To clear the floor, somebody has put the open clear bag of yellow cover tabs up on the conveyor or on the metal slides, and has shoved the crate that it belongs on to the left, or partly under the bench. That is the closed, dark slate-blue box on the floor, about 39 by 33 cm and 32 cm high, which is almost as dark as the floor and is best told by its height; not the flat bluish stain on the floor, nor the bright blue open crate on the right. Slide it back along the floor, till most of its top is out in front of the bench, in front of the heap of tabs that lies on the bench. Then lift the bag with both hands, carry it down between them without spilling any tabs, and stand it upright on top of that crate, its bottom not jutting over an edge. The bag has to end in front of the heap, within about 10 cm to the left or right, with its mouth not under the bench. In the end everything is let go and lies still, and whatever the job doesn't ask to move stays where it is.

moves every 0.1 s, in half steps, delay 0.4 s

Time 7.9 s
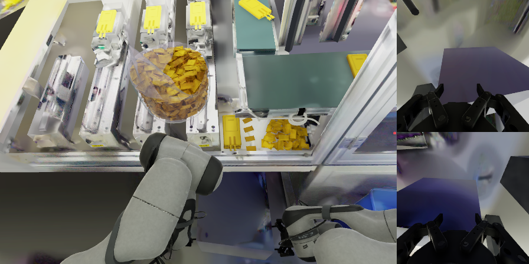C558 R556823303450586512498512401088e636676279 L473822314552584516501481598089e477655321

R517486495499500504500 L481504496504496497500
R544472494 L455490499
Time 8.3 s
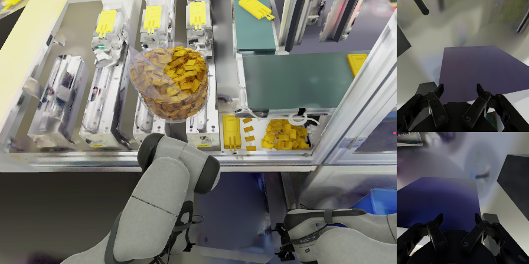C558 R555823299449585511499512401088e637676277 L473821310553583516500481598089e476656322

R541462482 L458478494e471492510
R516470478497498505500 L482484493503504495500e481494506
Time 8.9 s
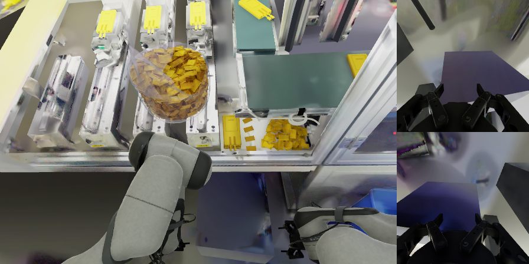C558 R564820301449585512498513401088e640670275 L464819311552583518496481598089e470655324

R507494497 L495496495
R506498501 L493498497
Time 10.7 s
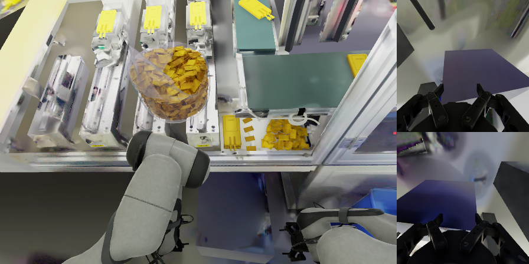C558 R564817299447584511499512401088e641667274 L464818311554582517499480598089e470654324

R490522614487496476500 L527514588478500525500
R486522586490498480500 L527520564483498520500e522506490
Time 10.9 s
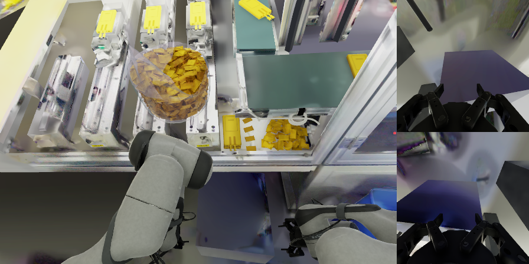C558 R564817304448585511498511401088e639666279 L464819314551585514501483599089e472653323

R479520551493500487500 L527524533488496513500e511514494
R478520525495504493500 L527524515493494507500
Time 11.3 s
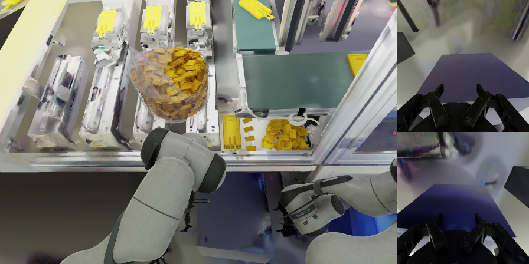C558 R562820323457590505501506400088e625663301 L469819329541591502506495600089e480650320

R456500494497502505500 L553504500497496496500
R452496493495502507500 L573496498496496491500
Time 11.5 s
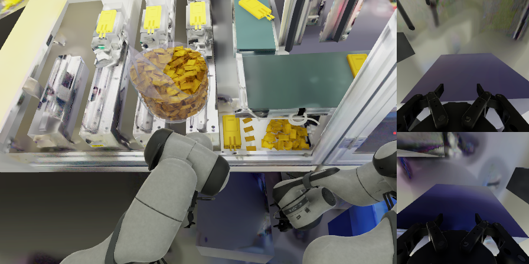C558 R559821327460592504503505400088e619662307 L472820332539592500507497600089e482650319

R466494480495500505500 L584496483496498489500
R479496467494500503500 L596494471496498489500
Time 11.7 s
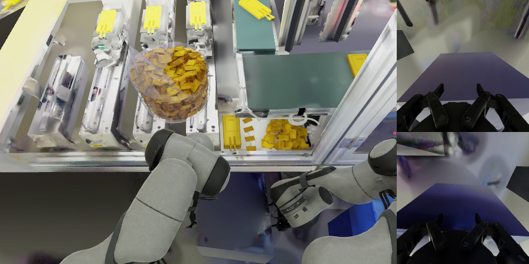C558 R557821327460591503503504400088e618662308 L474820332539592500507498600089e482650319

R500496449496500501500 L613494453498500488500
R516494434496498499500 L628492436498500488500
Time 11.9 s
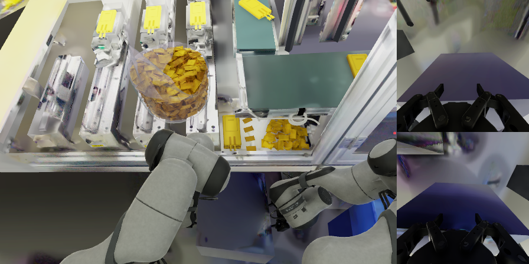C558 R557821327460591503502504400088e618663308 L474820332539592500506498600089e482650319

R538492415497498496500 L645492421500502490500
R553488404497496494500 L656488412500502490500
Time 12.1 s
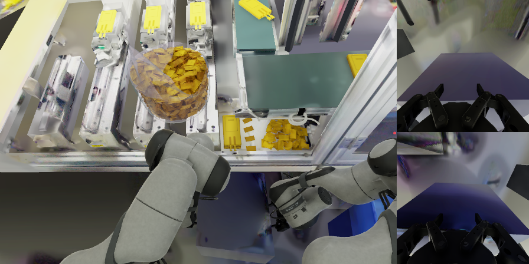C558 R557821326460591503502504400088e618663308 L474821331539592499505498600089e483650319

R562486402499496494500 L664486411500504492500e553480469
R567482405499498494500 L662484413500504492500e553480467
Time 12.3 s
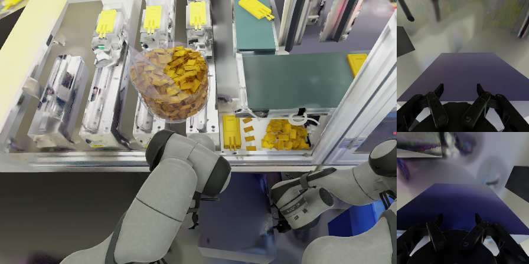C558 R559822325460592503501503400088e618663307 L476821330539592499505499600089e483650319

R556480422499498496500 L651482428500504492500
R546480434500498498500 L638480443500504492500
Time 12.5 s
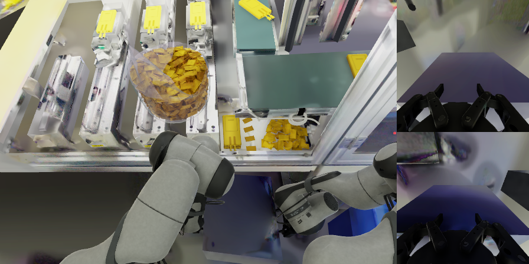C558 R564823321463593502500502400088e621663305 L481821326540592499504499600089e485650318

R525480452502496500500 L616480459502502491500
R512480465502496500500 L601480472503502493500
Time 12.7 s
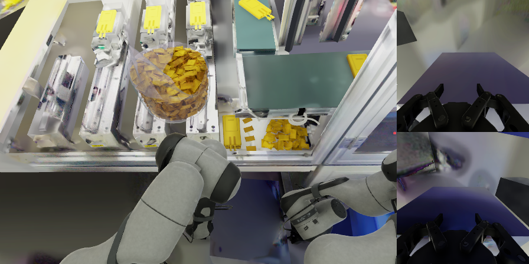C558 R574824312467595502499501400088e625663301 L491822318541591498505500600089e490650315

R488480480 L577482485503500493500
R469480490501494504500 L560482494
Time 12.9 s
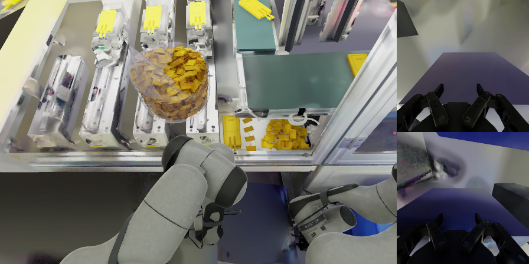C558 R582824306470595501498501400088e629662296 L499822312541591497506500600089e493650313

R487482498502494502500 L516490501502498500500
R513484502502494498500 L478496504501498506500
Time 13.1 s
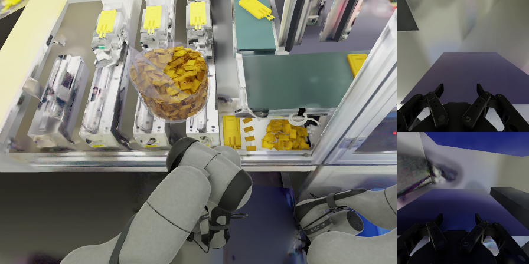C558 R587824303472596502497501400088e632661293 L504822309541591497507500600089e496650311

R537470501 L452482505501498506500
R563456498 L428466508501498506500
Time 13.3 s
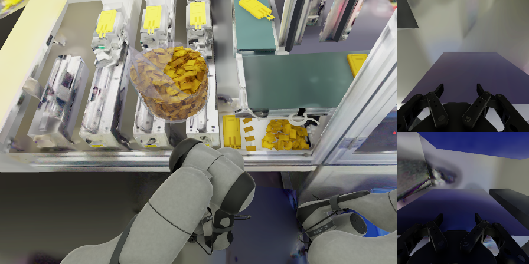C558 R589824301473596502496501400088e633661292 L506822308541591497508500600089e497649310

R558458495 L438466508
R541464492 L461468510
R519472492 L487474509
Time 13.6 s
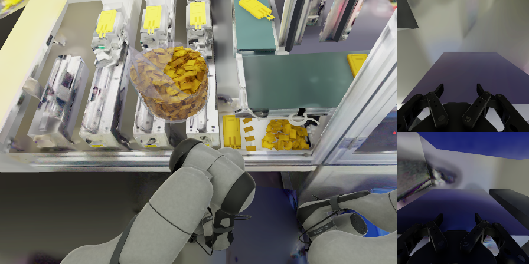C558 R589823301473596502497501400088e633661292 L505822308541591497508500600089e497649310

R504482491 L501480506
R499488494 L505484503
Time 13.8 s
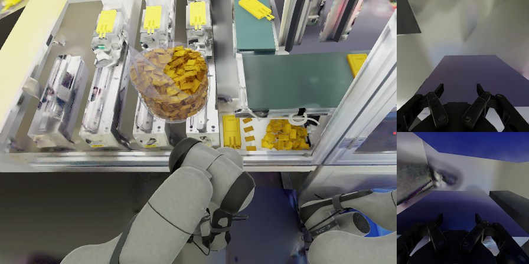C558 R593822302474597503497502400088e634658291 L500821308538592497508500600089e496649311

R499494496 L504486501
L504488501
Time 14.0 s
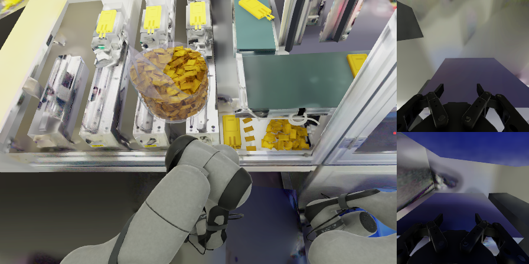C558 R597820302474597503497502400088e635655290 L496820308538593497508500600089e495648312

L502490502
R504502501 L502494502
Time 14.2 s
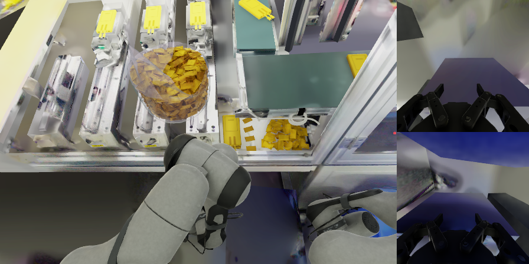C558 R597818301474596502498502400088e635654290 L496819308538592497507500600089e494647312

R502502502
R502502502
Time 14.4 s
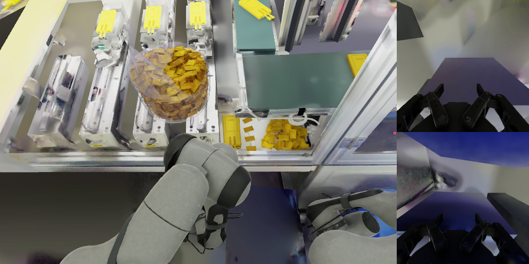C558 R596818301473596502499502400088e636653290 L496819308538592498507500600089e494646312

hold
hold
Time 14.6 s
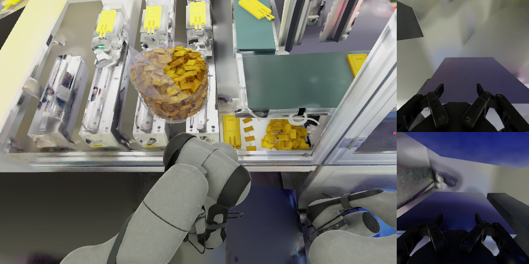C558 R596818301473596502499502400088e636653290 L496818309538592498507500600089e494645312

hold
hold
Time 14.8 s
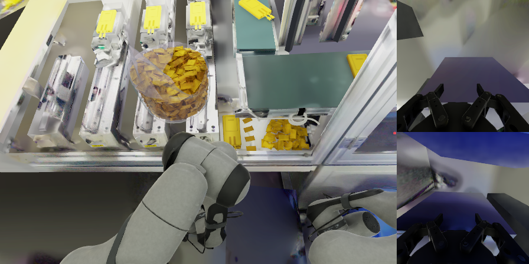C558 R596817301473596502499502400088e636653290 L497817309539592498507499600089e494645313

hold
hold
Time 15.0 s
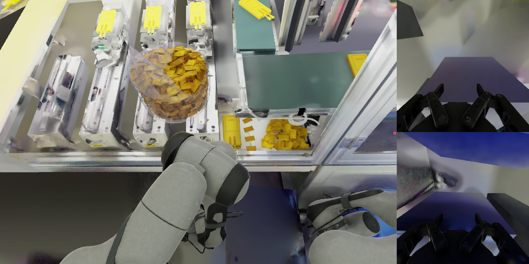C558 R596817301473596502499502400088e636653290 L497817309539592498507499600089e493645313

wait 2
R499484504498504498500 L498484502
R496466509496506499500 L499466506500496500500
R485426515491508496500 L496428513500494498500
R472390522487510494500 L494392520497490496500
R456352527484512493500 L489354527497488494500
R447326529482512493500 L484328532497484493500
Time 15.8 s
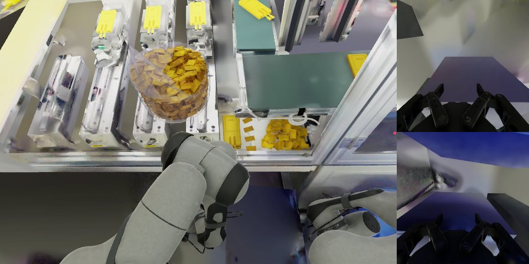C558 R597817301474596502499502400088e636652290 L497817309539592498507499600089e493644313

R438314526484512493500 L476314531497484493500
R435308521484510493500 L471308528497484493500
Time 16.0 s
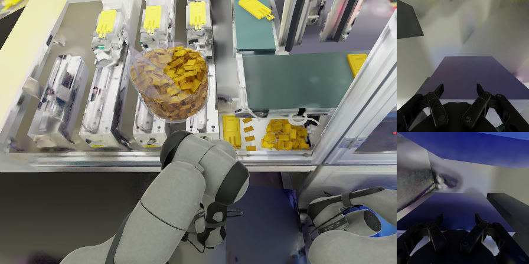C558 R597814302474597502497501400088e635649291 L497814309539592498507499600089e492641313

R434310515486510492500 L464310525497486493500
R433314511489510494500 L462312524496486491500
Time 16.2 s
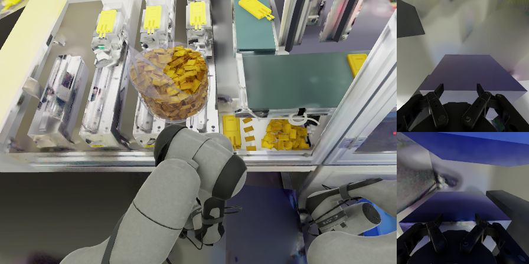C558 R595806305476597500494498400088e631641295 L497806311541591498505500600089e490633313

R433320513491508494500 L458318525496486491500
R435324513493508495500 L456322527498486490500
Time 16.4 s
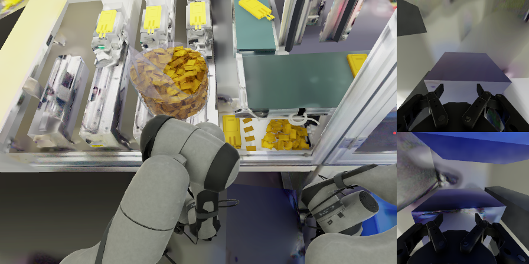C558 R590794308476597497492495400088e625628300 L495794314543590499502500600089e485622313

R436330515493508495500 L451328530498488492500
R436334517495508495500 L449334530498488492500
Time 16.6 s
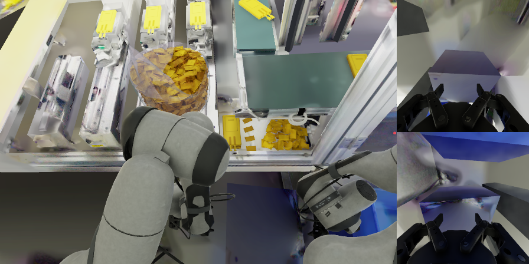C558 R585782311477597495490492401088e616615302 L493782317545589499501500600089e479610311

R435338521497506494500 L447338533498488492500
R433342523499506494500 L448340535500488490500
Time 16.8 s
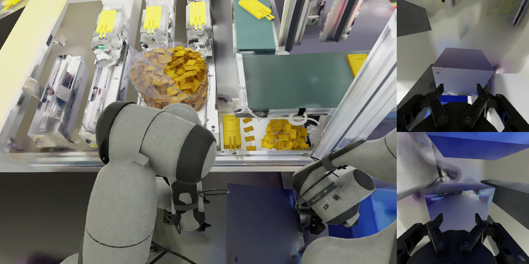C558 R580771313477597493489490401088e607602300 L490770319547588499499501600089e473600306

R434346525501506496500 L446342537500490488500
R434350527503506495500 L448344539499490486500
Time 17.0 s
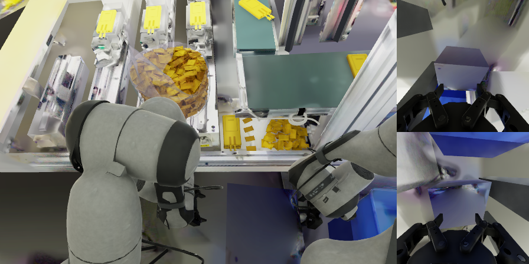C558 R575760315476597492487489401088e596590295 L486759321549587500498502600089e467590300

R431352532504506497500 L443346542499490486500
R430354536506504497500 L442346546499488486500
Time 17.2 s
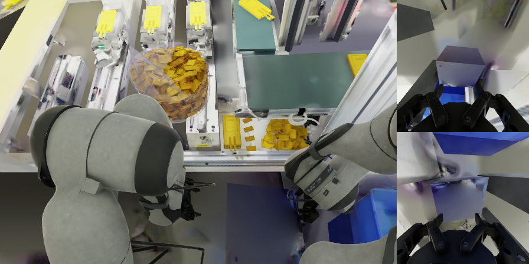C558 R569749318475596491487487402088e585580287 L482749324550587500497502600089e461582292

R423354544506504499500 L437348551499490486500
R417354555506504501500 L433348556499490486500
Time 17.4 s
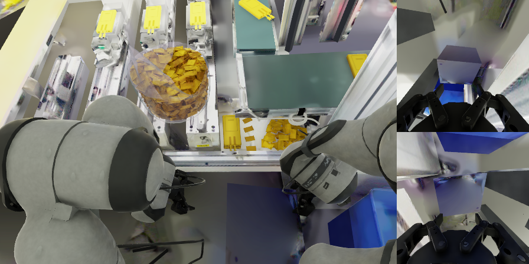C558 R564739321474596491487487402088e574573277 L477739327552586500497502600089e455576284

R411356568509504504500 L428352567499490486500
R407358577509504506500 L422356579499492486500
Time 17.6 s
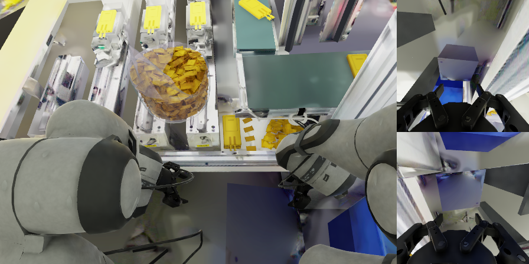C558 R559729323474596491487487402088e566569265 L472729331554584500496502600089e450572275

R407366587510504510500e486504448 L415362588497494486500
R404372594509502513500e500500480 L410372593496494489500
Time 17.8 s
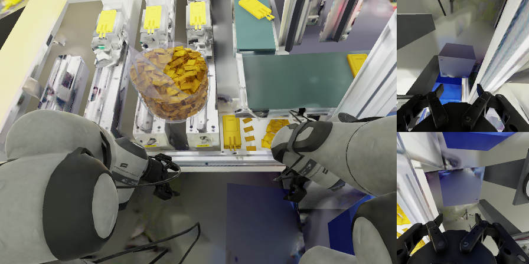C558 R553719326474596491488488402088e559567254 L467719334556583501496502600089e445569266

R404382604509502515500 L408382602494496491500
R408390612507502517500 L405392608494498491500
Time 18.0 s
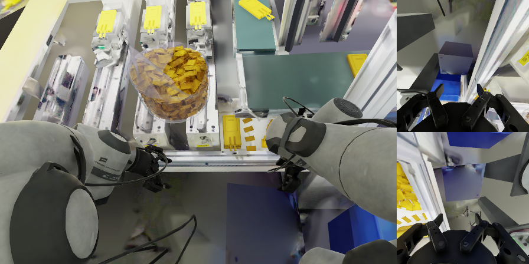C558 R547708331473596493488490401088e554567245 L461709338559581502495502600089e442567259

R412402625506500519500 L405408616493498493500
R412414633506500521500 L402422623491500494500
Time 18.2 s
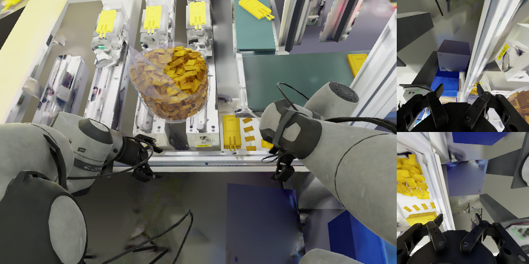C558 R541698337471596496489493401088e552568240 L455699343562578503494501600089e440567256

R417432647504498522500 L403438631491502496500
R418446655503498524500 L407448638491502498500
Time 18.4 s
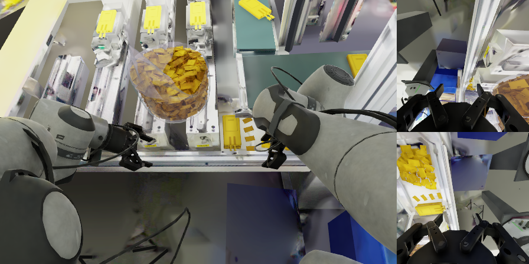C558 R534689344468595499490496401088e552568239 L448689349564576504493500600089e439567256

R424464662501496524500 L415462649493502497500
R431476668500496522500 L423470660493502495500
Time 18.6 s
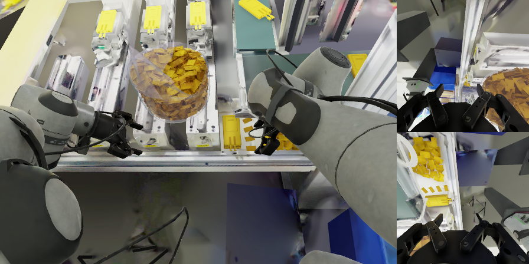C558 R529680351465594502491499400088e552568241 L442681356566575505493499600089e438568260

R441494677500496522500 L437484667495504497500
R446508682500496522500 L446496672497506496500
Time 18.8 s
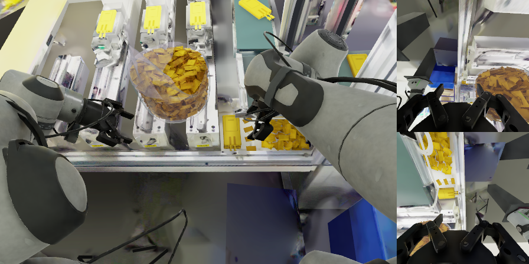C558 R524674360461592505492502400088e555567246 L435676364567574504494500600089e438569267

R452522681500498522500 L468512671500508498500e460614648
R453534678498498521500 L486522668502508498500e457618635
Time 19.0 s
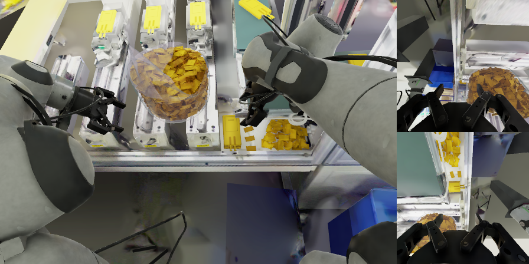C558 R519670370456590505494503400088e558567254 L428672372567574504494500600089e437572275

R459538653497498517500 L505526642502508498500
R462538630497500515500 L514522615502506498500
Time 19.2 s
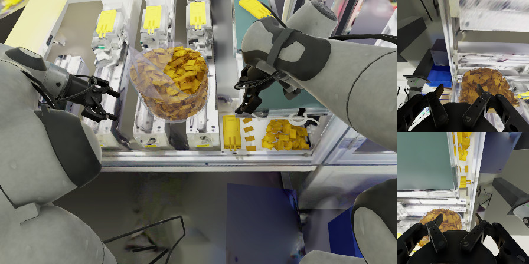C558 R516668380452588505496504400088e562569265 L424670382568573504495500600089e435577285

R471528589496502511500 L513512579
R477518560497504507500 L510502553
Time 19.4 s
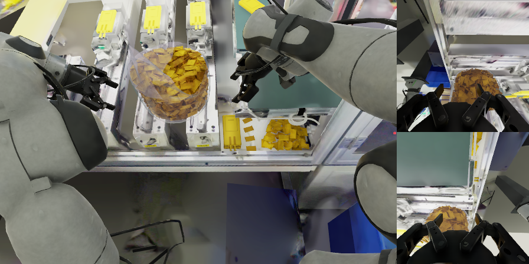C558 R514669391448585505498504400088e567572275 L421671393568573503497499600089e433583294

R483508536 L507492533
R487502525 L507488523
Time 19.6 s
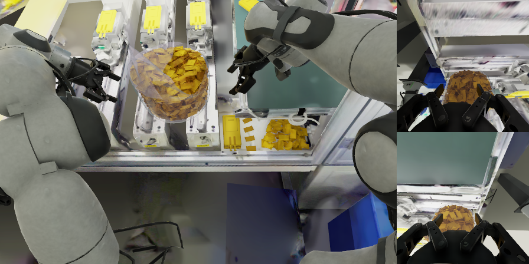C558 R512671400445583504500504400088e571576285 L421673402568573503499497600089e431589301

R487502519 L508488521497496494500
R491504516 L510492520497496494500
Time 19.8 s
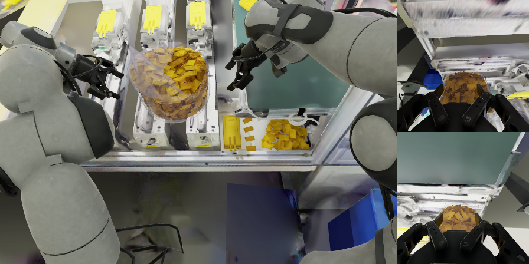C558 R511673405442581503500504400088e573580291 L422675406567574502501497600089e430593304

R492508514 L510496518
R496508511 L507500513
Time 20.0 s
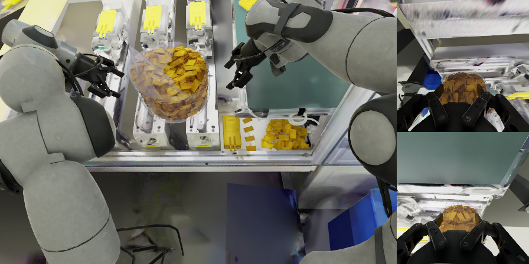C558 R510674407441581503500504400088e573581293 L421676407567574502501496600089e430594305

R500508508 L503502507
R501504506
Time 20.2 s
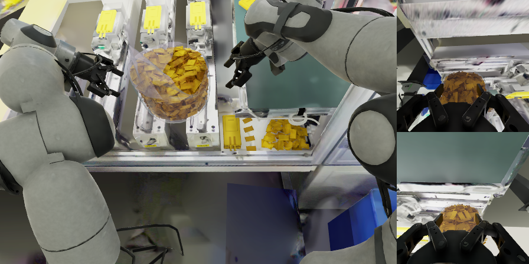C558 R510673408441581503500504400088e573582294 L421674408568573502500497600089e430595305

hold
hold
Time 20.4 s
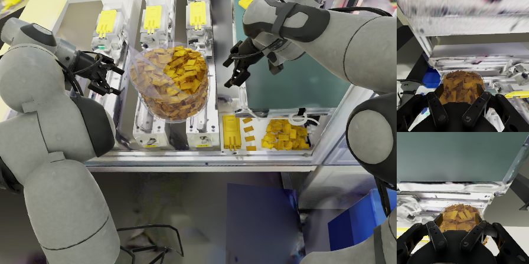C558 R509673408442581503499503400088e573582294 L422674409569573502500497600089e429596306

hold
hold
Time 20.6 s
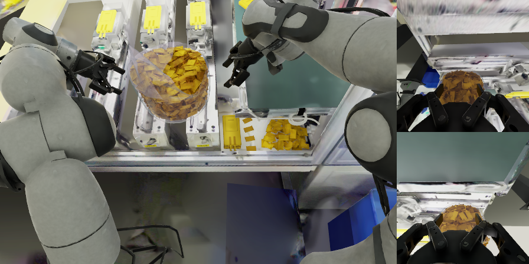C558 R509674409441581503498502400088e573583295 L422674410569572502500498600089e429596307

hold
hold
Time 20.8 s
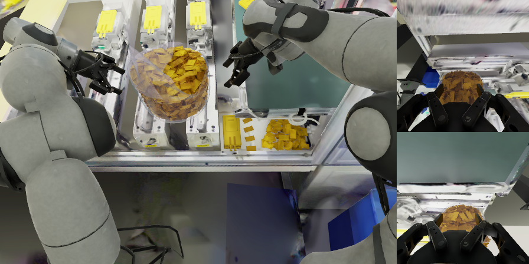C558 R509674410441581503498502400088e573583296 L422674410569572502499498600089e429597307

hold
hold
